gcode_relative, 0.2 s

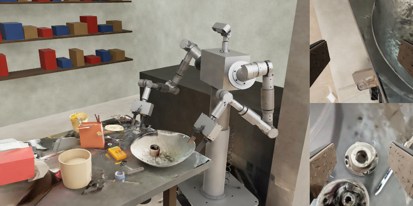R 515 -136 63, 43 34 -84, 62 -78 0, 58. L 377 438 167, 58 -1 -82, 0 -100 1, 78. Camera 1018 1616 884, -32 -88 -34, -94 34 0

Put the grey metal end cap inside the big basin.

T1 G91 G1 X0.8 Y2.9 Z-8.0 A0.0 B0.0 C0.0 S56.3
